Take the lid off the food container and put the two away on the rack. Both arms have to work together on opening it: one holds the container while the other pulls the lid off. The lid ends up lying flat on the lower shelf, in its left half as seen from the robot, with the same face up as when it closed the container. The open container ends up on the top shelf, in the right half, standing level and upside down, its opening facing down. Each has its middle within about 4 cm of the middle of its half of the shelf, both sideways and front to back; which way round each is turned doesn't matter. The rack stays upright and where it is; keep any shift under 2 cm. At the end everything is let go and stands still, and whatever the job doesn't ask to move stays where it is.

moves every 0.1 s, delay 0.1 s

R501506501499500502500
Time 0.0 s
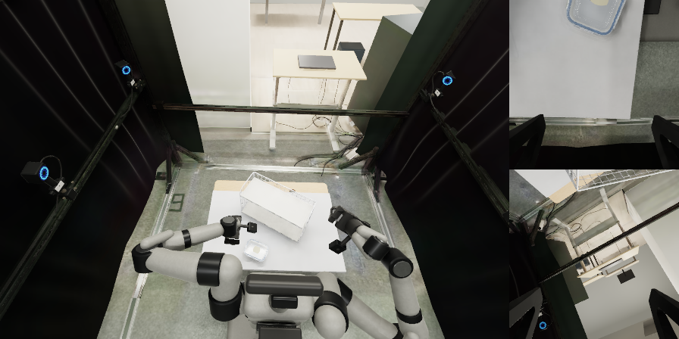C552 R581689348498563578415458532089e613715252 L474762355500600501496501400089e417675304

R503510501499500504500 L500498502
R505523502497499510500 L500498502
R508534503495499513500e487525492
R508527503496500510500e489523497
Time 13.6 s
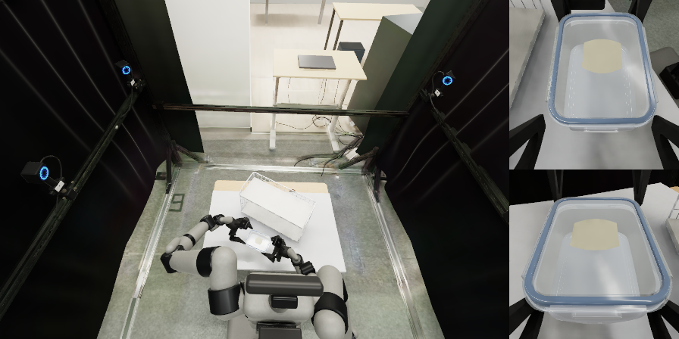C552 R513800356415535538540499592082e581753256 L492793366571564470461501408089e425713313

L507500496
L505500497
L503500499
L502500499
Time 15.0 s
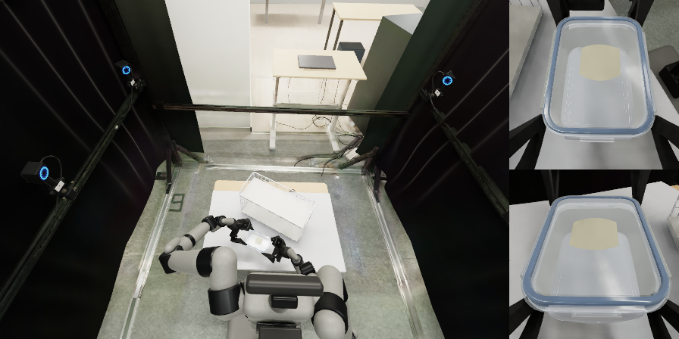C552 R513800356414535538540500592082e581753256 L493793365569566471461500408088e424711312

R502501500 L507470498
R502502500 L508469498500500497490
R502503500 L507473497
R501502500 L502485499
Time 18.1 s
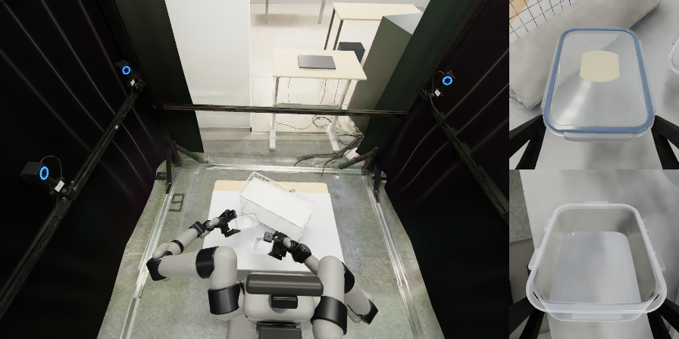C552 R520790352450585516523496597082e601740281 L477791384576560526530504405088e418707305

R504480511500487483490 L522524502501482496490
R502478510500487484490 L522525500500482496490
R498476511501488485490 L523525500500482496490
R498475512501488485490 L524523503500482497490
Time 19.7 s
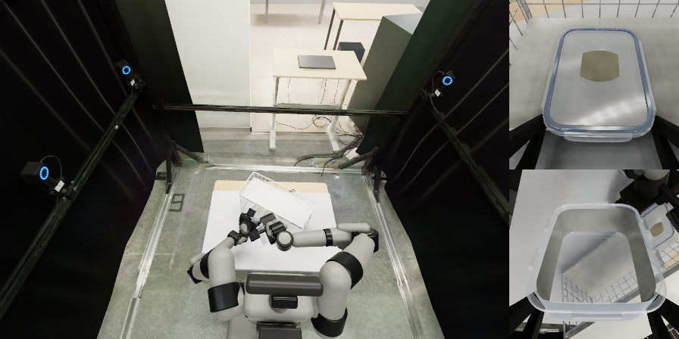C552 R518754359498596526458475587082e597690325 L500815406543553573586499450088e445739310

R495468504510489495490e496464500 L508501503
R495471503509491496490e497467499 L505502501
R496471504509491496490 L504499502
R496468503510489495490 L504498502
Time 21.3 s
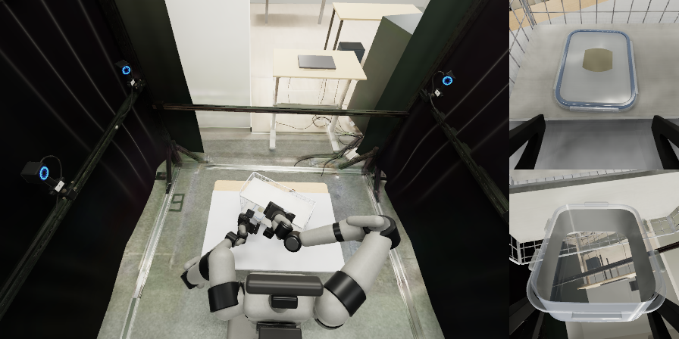C552 R531732378518564575411478540082e593656317 L496808399544554572586499448089e437737303

R513503516509496490490 L475487478495500503500e474485482
R514504517509495489490 L474485477495499503500e474483481
R514503516508497490490 L478488480496499502500
R515504517509496489490 L480494484496499503500
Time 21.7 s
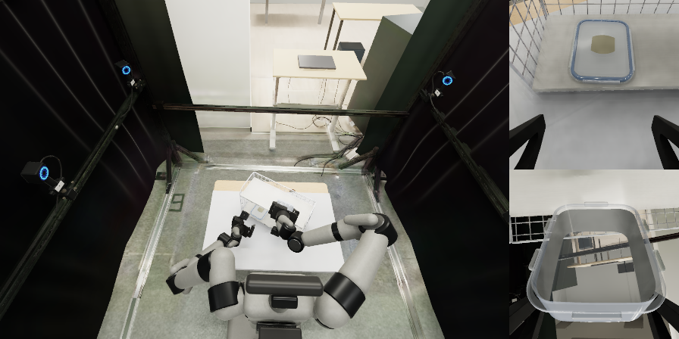C552 R537735383522554581407487534082e590656318 L489803392543559569585499448089e428731299

R516505518511496488490 L486495487497499502500
R515505513508498491490 L492495493
R508507509506498494490e502513506 L495499496
R505509508506498496490e506519507 L498501498e500505493
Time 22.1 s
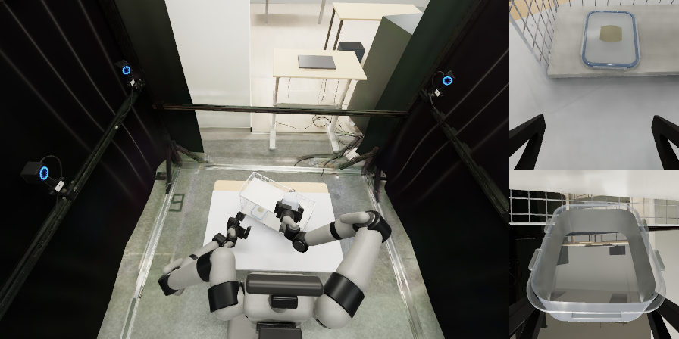C552 R542737389524540589404496527082e587657321 L484801389541561567585500448089e423726297

R511517505504499496490 Le501507492
R512515503503500496490 L500501498
R507509503503500497490 L503500497
R502507502e510516501 L501498500
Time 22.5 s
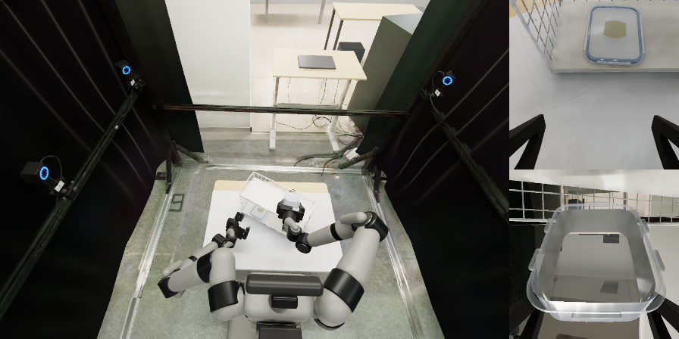C552 R545741391523532592403500524082e588662323 L483801389540562568586499450089e423727295

R501506501501500500490e514518499
R507509500501501500490
R509509499 Le502508493
R506508500 Le503508493
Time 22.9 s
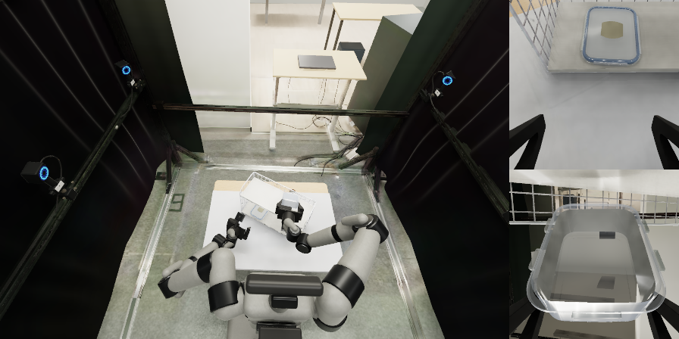C552 R544742392520530593402499521082e591667323 L483801388540562567586499449089e423728295

R504505501501501499490e510514498
R503504500e512514497 L502500500
R506504499
R506503499
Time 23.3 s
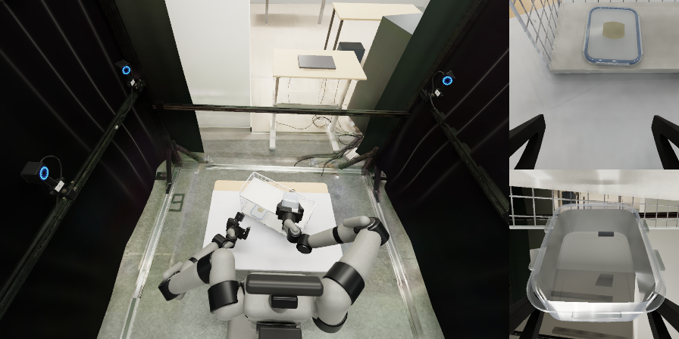C552 R545744392520528594402500521082e593671323 L483801388540562567586499449089e424729293

R503500500
R503500500
R503500500
R502500500
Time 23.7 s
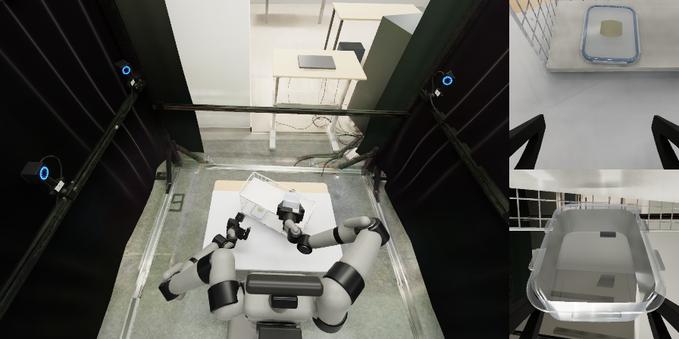C552 R546745392521529594402500522082e594671323 L484801388540562567586499449089e424729293

hold
hold
hold
R500504500
R500507500
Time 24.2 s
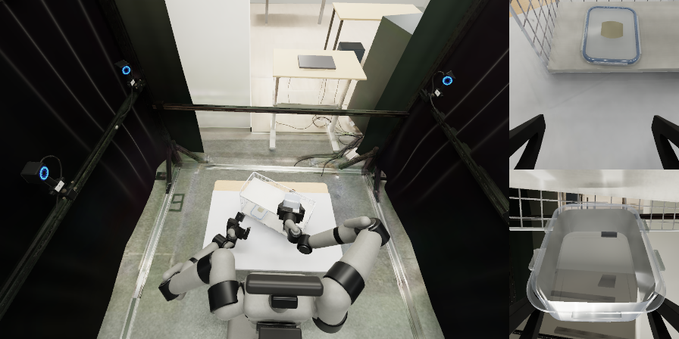C552 R546745392522529593403500523082e594672323 L484801388540562567586499449089e424730293

R499513498
R499517498e505521501
R496518494e506524501
R498518492
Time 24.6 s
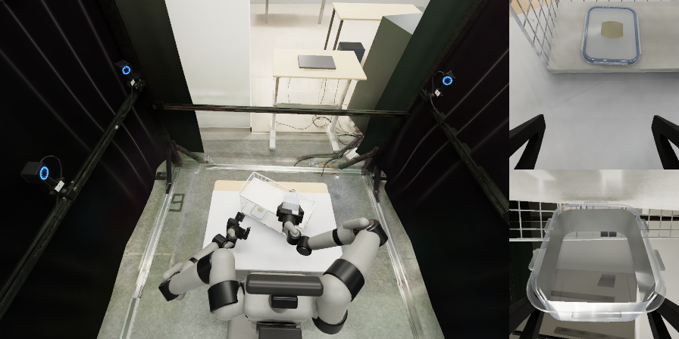C552 R545749392521528594402500522082e595676323 L484801388540562567586499449089e424730293

R502518492
R501520491
R500523490e503519500
R500525488497500500490e503520499
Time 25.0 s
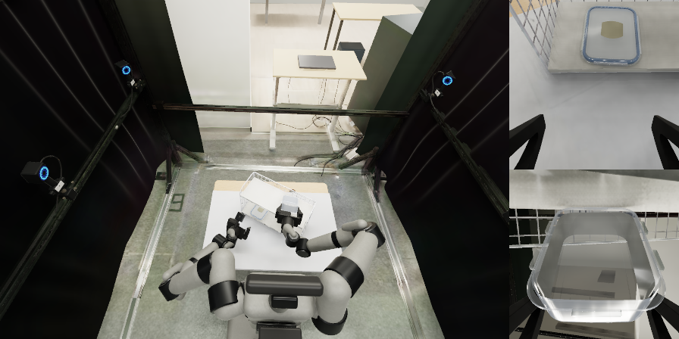C552 R544751391520525595402498522082e595682324 L484801388540562567586499449089e424730293

R501525489497500500490
R503523491497501499490
R503522491497501499490
R500521490
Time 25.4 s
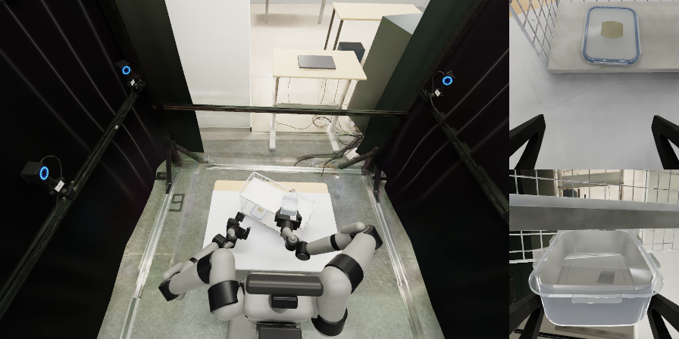C552 R544757389521525595402499521082e596687324 L484801388540562567586499449089e424730293

R501519491
R500517492
R501513493497500500514
R501510494498500500509
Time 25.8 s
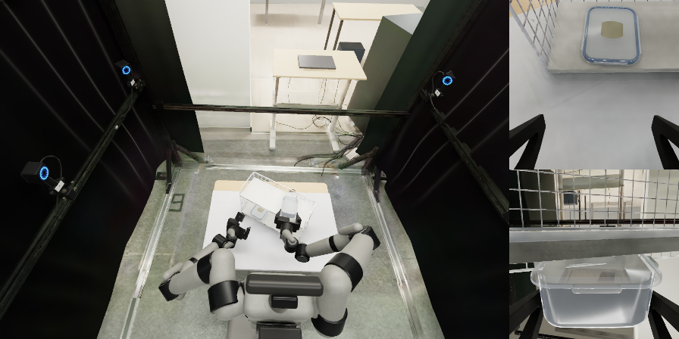C552 R544760388521526594402499521082e595690324 L484801388540562567586499449089e424730293

R500508494498500500508
R500504498
R499502499
R499502499
